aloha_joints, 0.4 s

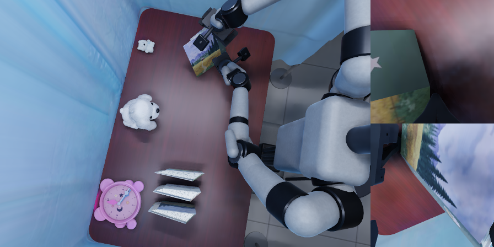R joints -68 77 -83 -112 19 54 -46, 320 -381 179, -6 -13 -99, 84 -55 2, 90. L joints -20 -24 -92 -57 -36 33 -31, 279 -341 13, 20 -51 -84, -65 57 -50, 0. Camera 349 113 1085, 3 -14 -99, -98 -18 -1
[-0.347, -0.410, -1.604, -0.995, -0.635, 0.571, -0.541, 0.00, -1.195, 1.349, -1.445, -1.949, 0.327, 0.949, -0.811, 1.00]

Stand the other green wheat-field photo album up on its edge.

[-0.368, -0.372, -1.622, -1.077, -0.629, 0.614, -0.538, 0.00, -1.258, 1.448, -1.522, -2.167, 0.414, 1.063, -0.717, 1.00]
